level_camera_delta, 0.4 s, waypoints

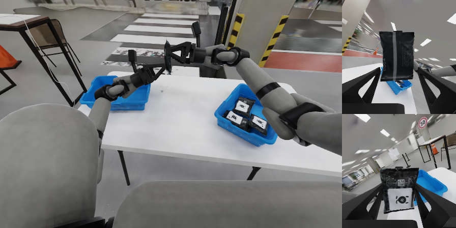R -5 217 545, -99 -10 4, -1 48 88, 70. L -29 264 517, 90 -39 20, -1 -47 -88, 89. Base. Camera 501, 0 72 70, 100 -1 0

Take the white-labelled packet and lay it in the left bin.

R500500500500500500490 L517493506500499500500 B500500500
